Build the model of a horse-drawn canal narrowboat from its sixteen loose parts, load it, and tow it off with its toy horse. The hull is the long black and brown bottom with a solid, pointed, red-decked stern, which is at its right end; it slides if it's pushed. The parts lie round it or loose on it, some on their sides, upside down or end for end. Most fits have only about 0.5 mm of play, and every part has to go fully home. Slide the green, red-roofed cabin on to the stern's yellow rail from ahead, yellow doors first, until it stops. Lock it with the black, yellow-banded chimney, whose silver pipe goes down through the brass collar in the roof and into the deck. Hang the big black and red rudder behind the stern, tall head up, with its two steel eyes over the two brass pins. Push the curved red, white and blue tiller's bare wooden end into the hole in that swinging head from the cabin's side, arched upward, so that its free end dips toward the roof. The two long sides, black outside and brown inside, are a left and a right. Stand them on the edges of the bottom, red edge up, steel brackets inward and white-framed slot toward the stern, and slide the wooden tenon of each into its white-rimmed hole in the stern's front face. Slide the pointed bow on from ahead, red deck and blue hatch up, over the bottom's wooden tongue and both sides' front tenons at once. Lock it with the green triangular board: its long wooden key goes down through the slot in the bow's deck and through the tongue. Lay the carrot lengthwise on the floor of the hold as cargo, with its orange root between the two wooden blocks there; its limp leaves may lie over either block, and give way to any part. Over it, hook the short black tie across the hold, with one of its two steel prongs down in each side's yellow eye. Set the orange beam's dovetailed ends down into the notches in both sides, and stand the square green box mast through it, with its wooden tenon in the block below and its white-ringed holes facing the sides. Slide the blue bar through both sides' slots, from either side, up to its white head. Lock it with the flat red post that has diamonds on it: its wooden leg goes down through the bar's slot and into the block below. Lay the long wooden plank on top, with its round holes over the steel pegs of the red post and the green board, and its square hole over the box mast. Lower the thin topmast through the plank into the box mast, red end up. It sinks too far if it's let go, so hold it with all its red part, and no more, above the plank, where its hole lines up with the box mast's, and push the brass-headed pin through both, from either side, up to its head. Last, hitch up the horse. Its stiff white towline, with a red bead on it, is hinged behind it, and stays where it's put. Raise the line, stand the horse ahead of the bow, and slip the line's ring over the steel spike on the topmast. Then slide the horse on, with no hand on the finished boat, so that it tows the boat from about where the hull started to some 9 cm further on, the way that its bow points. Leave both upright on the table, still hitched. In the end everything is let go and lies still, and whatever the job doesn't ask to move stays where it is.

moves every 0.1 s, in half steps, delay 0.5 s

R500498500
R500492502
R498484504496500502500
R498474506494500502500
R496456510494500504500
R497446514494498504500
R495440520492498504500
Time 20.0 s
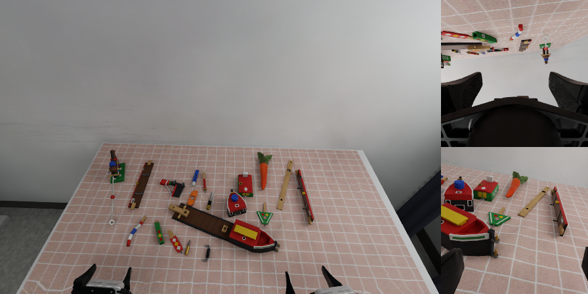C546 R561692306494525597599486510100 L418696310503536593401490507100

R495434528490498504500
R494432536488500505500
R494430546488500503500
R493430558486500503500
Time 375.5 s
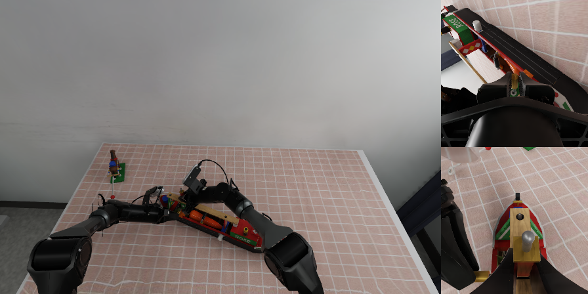C546 R463697372428562532541500591010 L459707358577559523436573526011

L505502514
L503502512
L500502508
L500502506
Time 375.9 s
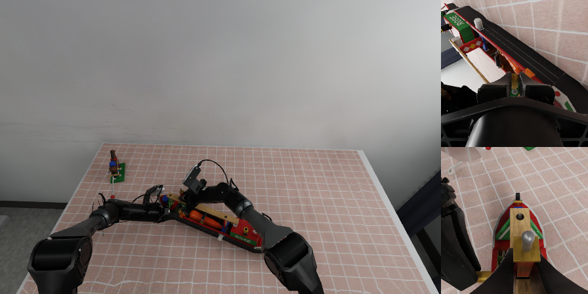C546 R463697372428562532541500591010 L460706359577559523437573525011

L500500506
L500500506
L500500504
hold
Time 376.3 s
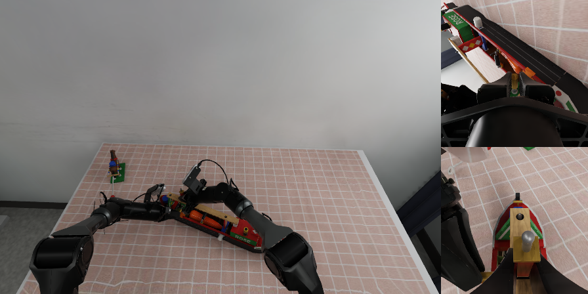C546 R463697372428562532541500591010 L460707360577559522437573525011

hold
hold
L496500496500500502490
L492500492500502502490
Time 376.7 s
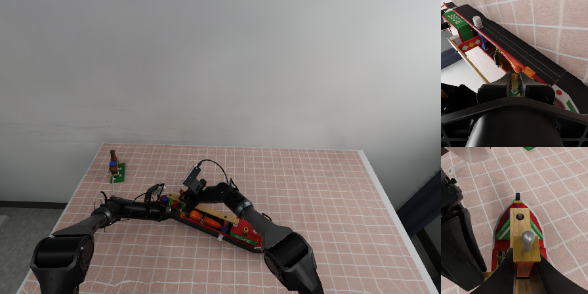C546 R463697372428562532541500591010 L460707360577560522436573525011

L492500490
L494500490
L496500490
L496500492
L496500492
L498500492
L498500494
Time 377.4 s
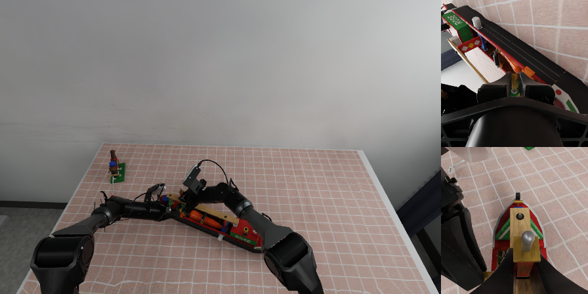C546 R463697372428562532541500591010 L460707360577560522436573525011

L498500496
hold
hold
hold
hold
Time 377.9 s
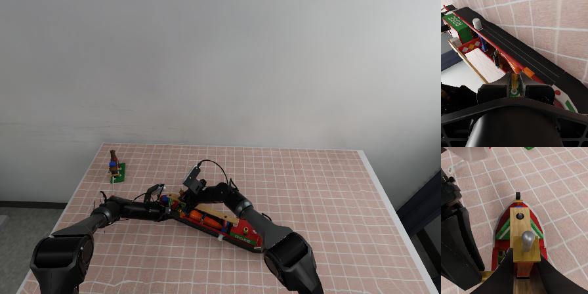C546 R463697372428562532541500591010 L460707360577560521436573526011

L504500506
L506502510500496498490
L506502510
L507502512498496500490
L505502512496496502490
L507500512500494500490
L507502512504492500490
L503504514506496498490
L499504514506498498490
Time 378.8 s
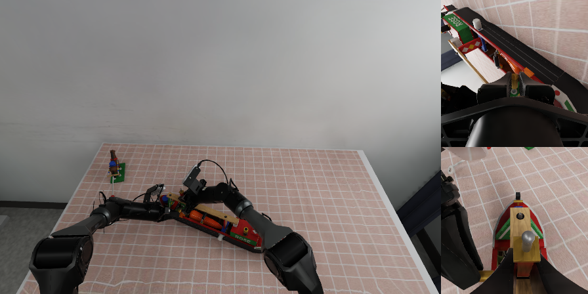C546 R463697372428562532541500591010 L460707360577560521436573525011

L500504510502500500490
L504502508498500500490
L504502508
L504502510
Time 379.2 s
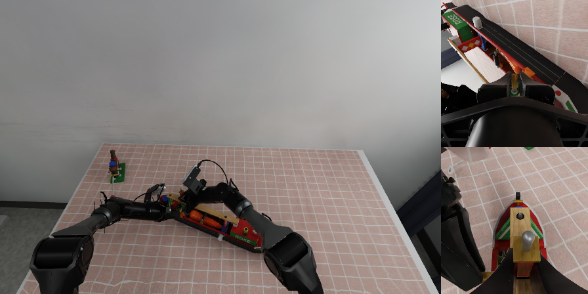C546 R463697372428562532541500591010 L460707360577560523436573524011

L502502510
L502502510
L502502508
L502502504
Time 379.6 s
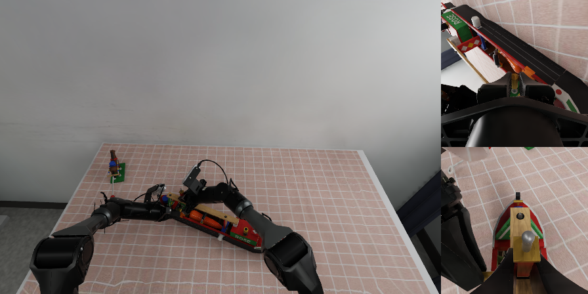C546 R463697372428562532541500591010 L460707360577560523436572526011

hold
hold
hold
L502500504498500500490
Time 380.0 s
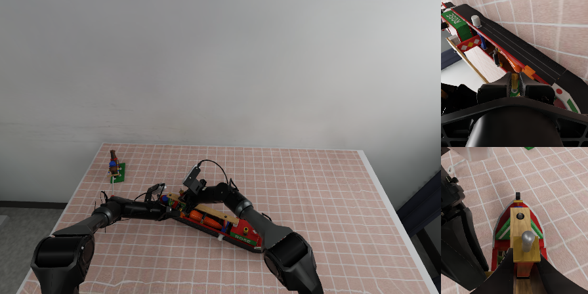C546 R463697372428562532541500591010 L461707361577560523436572526011

L504500508496502500490
L507498512494502500490
L507498512494502500490
L504500506
L504500510
L507500514
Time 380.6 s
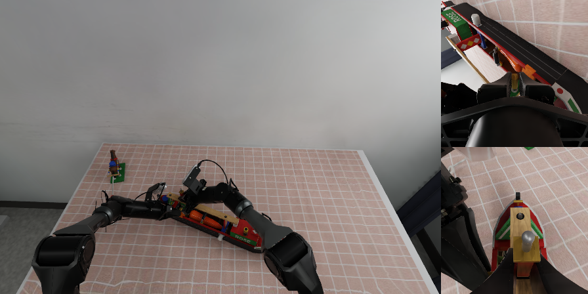C546 R463697372428562532541500591010 L461707362577560523436573525011

L507500512
L506502510
L504502508
L504500506
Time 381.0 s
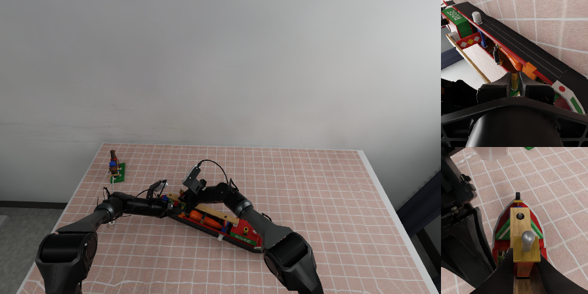C546 R463697372428562532541500591010 L462707363577560520436573524011

L504500506
L504502506
L504502504
L502500504
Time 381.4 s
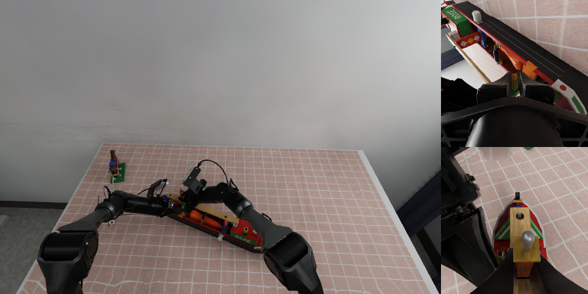C546 R463697372428562532541500591010 L462707364577560519437574524011

L502500504
hold
hold
hold
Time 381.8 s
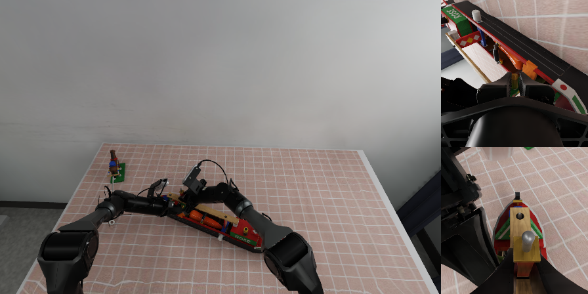C546 R463697372428562532541500591010 L462707364577560519437574524011

R498502500500500500516 L500502498500500500516
R496502500500500498516 L498504496500502502516
R512484495500500498511 L478486495500502502512
R528464491 L455468488
R537450484496504500500 L441460483498504502500
R545446482494504500500 L431456481498504504500
R564456491492512500500 L418484492495498520505
R580468500490518498500 L406516501492494532505
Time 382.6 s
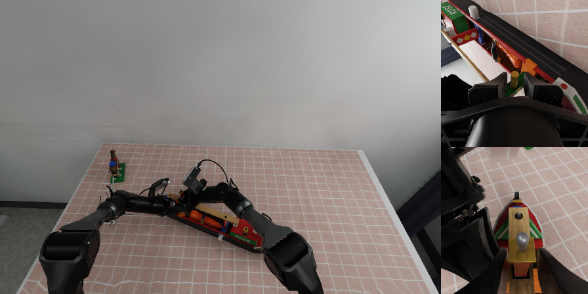C546 R463697372429562533541498591024 L463707366576561521435573523025

R598474503488524497500 L381538514488486547507
R612474504488528495500 L357546525489480555505
R628472498488534495500 L341544534491472559506
R638472493488538497500 L333540534491470559500
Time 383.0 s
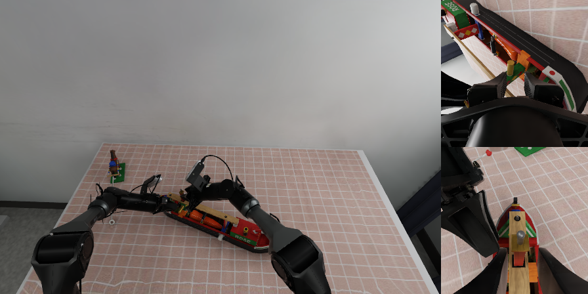C546 R468688370429562534541497591024 L455703366575563522434572521027

R645472485488540497500 L331528534495468558507
R649474479488542497500 L327518535499468556505
R649480467486544497500 L327504535505468554500
R648484459488546497500 L329494532507468552500
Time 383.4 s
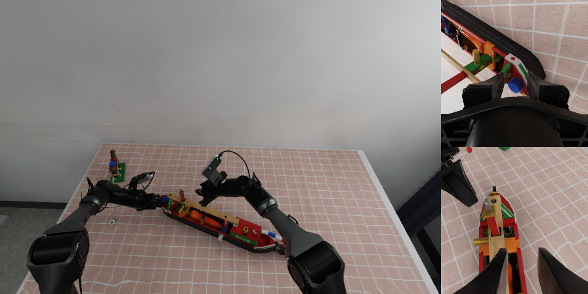C546 R484681371435564541553499585024 L438707371556579525417555512035

R646490449488546499500 L343484528508470548500
R645494443488548499500 L357478521508474544500
R641500435488550499500 L402484507503484530500
R639502429490550498500 L440492495499492516500
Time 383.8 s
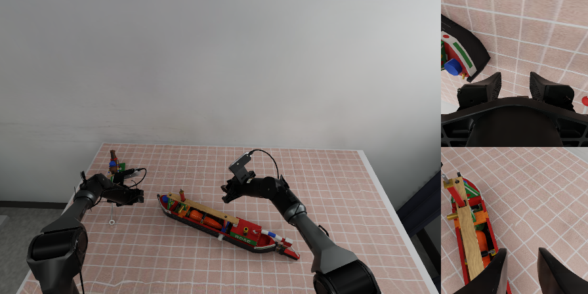C546 R508675369447568552570500571024 L414712379525592531404528495042

R634510419492552498500 L465500488496496508500
R632514413492552500500 L473502485496498506500
R626520406494554500500 L475500485496498506500
R619524400494556500500 L477500485496500506500
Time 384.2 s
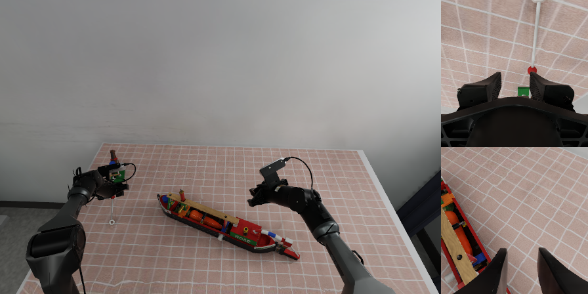C546 R532671361463571560586501551024 L392709386498592539402505481042

R607528399494554500500 L479500487496500504500
R599532401496554502500 L487500489
R586534408498548502500 L496500492
R574536414498544502500 L500500492
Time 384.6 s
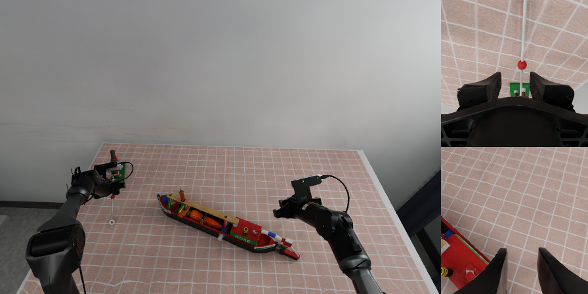C546 R554670348483572567597500525024 L389709387494592539402503479042

R547526446498530502500 L502500494
R523518473496516502500
R509510490496508502500 L500496500
R506510494496506502500 L500496502
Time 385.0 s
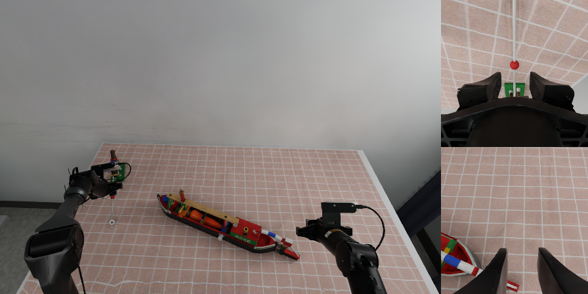C546 R572673332503573569600499496024 L386709386492592539403501478042

R504508494498504502500 L500496502
R504508496 L500496502
R502508496
R500504498
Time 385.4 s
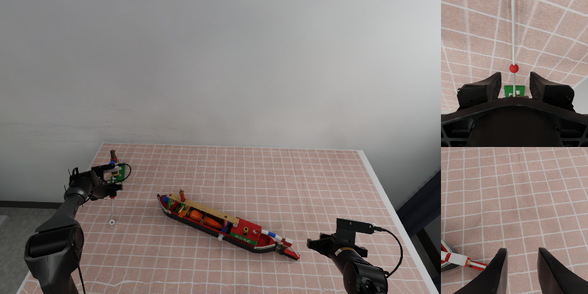C546 R579676324513572568598499482024 L387710385492592537402500478042

hold
hold
hold
L502520510
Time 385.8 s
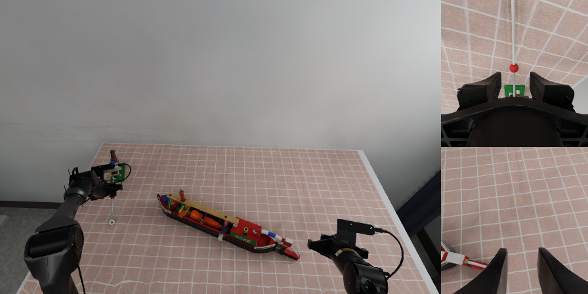C546 R579676323514573567598499481024 L387709385492592538402500478042

L505540518
L503548522
L499552522
L501542518
L503530516
L503518514
L505512512
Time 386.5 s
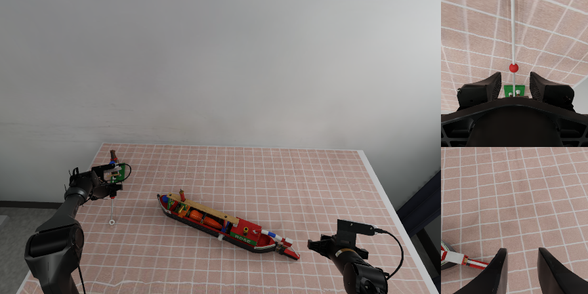C546 R579677323514573567598499481024 L386711386492592538402500478042

L504510510
L504512510
L504512510
L504512508
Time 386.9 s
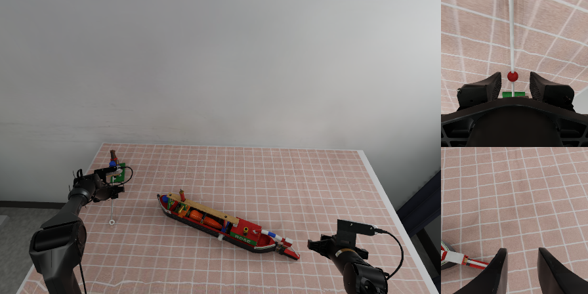C546 R579677323514573567598499481024 L386717387492592537402500478042

L504508506
L502506504
L502502502500498500460
L500500500500498500460
L500500500500498500473
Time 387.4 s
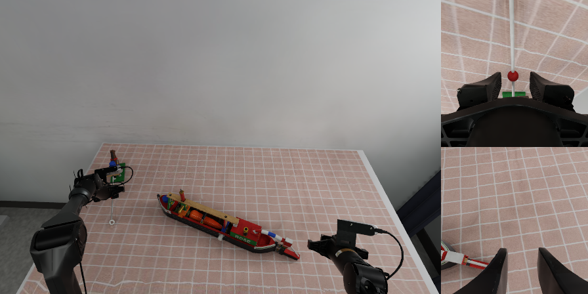C546 R579677323514573567598499481024 L386717388492592538402500478042

L498500500500500500484
L500500500500500500484
L500500500500500500484
L502490498500496500490
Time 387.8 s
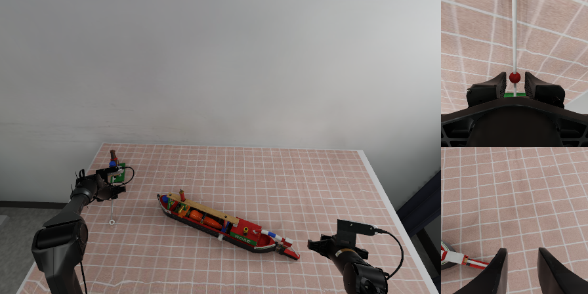C546 R579677323514573567598499481024 L386718388492592538402500478021

L506480498500494500490
L510468498500490500490
L512456497500486500490
L512444501500484500490
L512438503500484500490
L510436507502484500490
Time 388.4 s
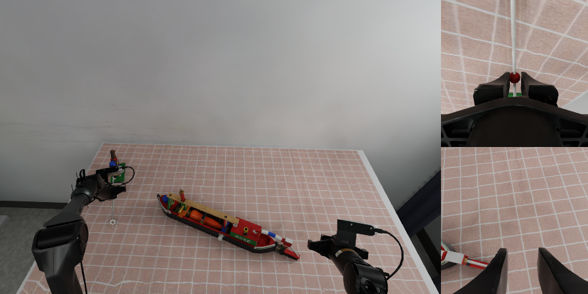C546 R579677323514573567598499481024 L387718388491592538403500477016

L509436512502482500490
L507440516504484502490
L505444518504484502490
L501456516502486502490
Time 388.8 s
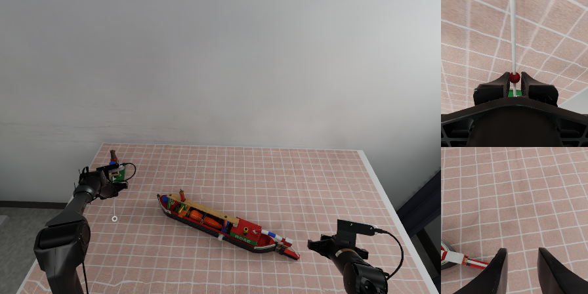C546 R579677323514573567598499481024 L388714389489593535405500469016

L501466512500488500490
L500482506498492500490
L500494500
hold
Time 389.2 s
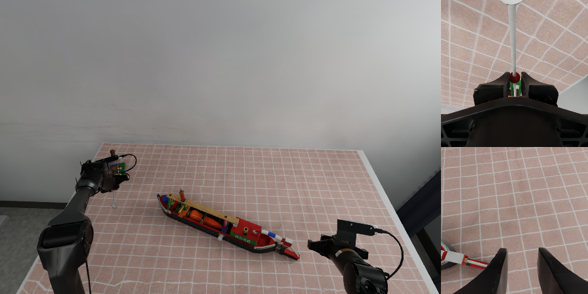C546 R579677323514573567598499481024 L390706391485593534408500461016

L500500496
L500500496
L500500496
L500500496
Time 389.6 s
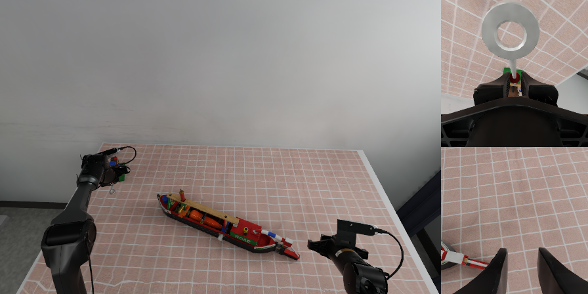C546 R579677323514573567598499481024 L390700394483592535411500455016

L500500496
L500500496
L500500496
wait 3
L500498500500500500525
L500494504502500500525
L504476502504502500519
L508458502508502500500
L492466546528516503506
L477476595546528508506
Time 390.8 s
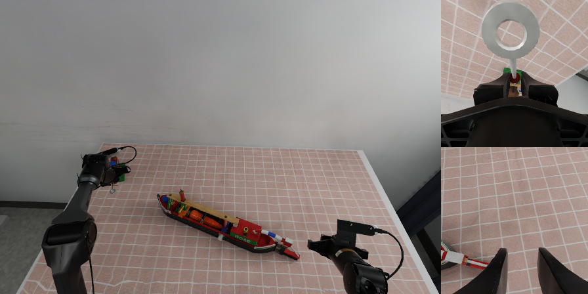C546 R579677323514573567598499481024 L390700394483592534411500455019

L454478632567534519507
L433482643575532526500
L440500615559522523500
L454512586541512516500
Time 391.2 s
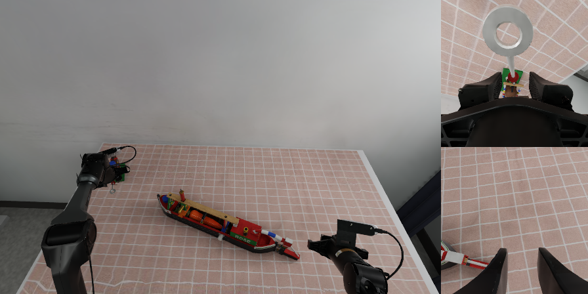C546 R579677323514573567598499481024 L390698393482592534411500455041

L474512547520504507500
L487502525512500503500
L495490514510500502500
L497484512510500500500
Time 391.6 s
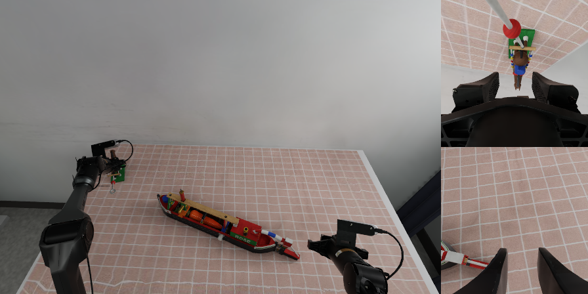C546 R579677323514573567598499481024 L384695412483574565404502473049

L496486510508500500500
L496488508508498500500
L496490508506498500500
L496494504
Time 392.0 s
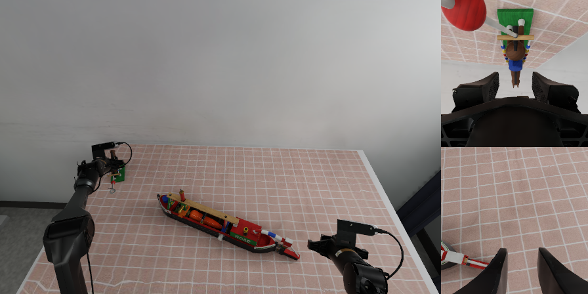C546 R579677323514573567598499481024 L380699419483567572403500477049

hold
hold
hold
hold
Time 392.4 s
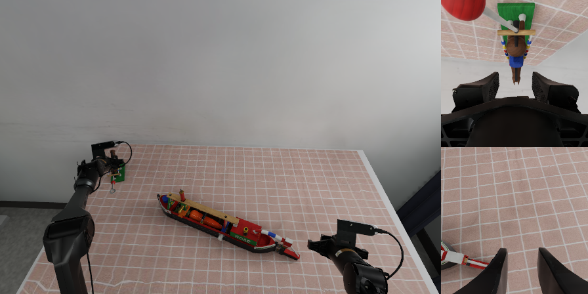C546 R579677323514573567598499481024 L380698420483565574403500477049

L497522512
L497542524
L495548528
L497546524
L499530518
L501516514
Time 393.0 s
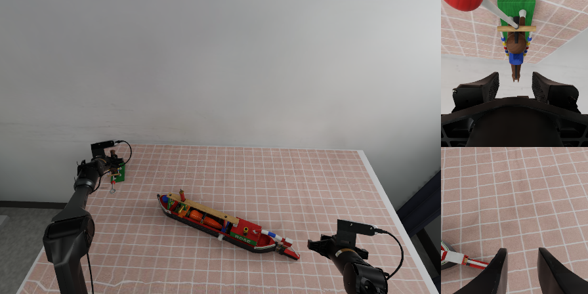C546 R579677323514573567598499481024 L379697421483564575403500477049

L502504508
L502500504
hold
hold
